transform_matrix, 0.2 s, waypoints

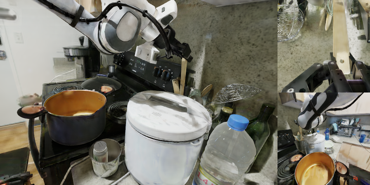R 791 -62 378, 85 -16 -50, 19 98 0, 25. Camera 348 -409 439, 52 76 -39, 84 -53 9
matrix: -0.491 0.188 0.851 0.791 0.090 0.982 -0.165 -0.062 -0.867 -0.004 -0.499 0.378; gripper: 0.025

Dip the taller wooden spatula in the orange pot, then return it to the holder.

matrix: -0.503 0.180 0.845 0.796 0.088 0.984 -0.158 -0.064 -0.860 -0.005 -0.510 0.370; gripper: 0.000
